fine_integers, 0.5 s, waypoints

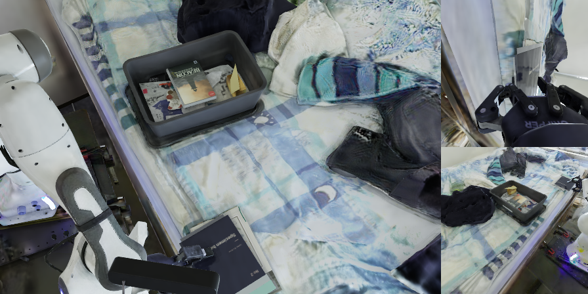R 341 -445 74, 86 2 -50, 50 1 86, 55. Camera 252 -745 1173, 20 45 -87, 92 -40 0
34117,-44487,7434,15735,16062,9215,5501

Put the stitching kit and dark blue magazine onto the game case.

34996,-45522,8854,16030,15982,8950,1004
